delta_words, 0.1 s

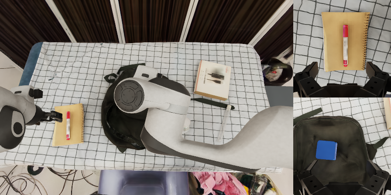R 0 620 260, 13 91 40, 96 -1 -29, 85. L -414 669 156, 0 100 3, 99 0 13, 84. Camera 835, -1 93 36, 100 1 0

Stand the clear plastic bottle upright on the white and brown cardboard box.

R right 52 near 46 tipnear 2 ccw 6 tipleft 1 close 1 L right 0 open 1
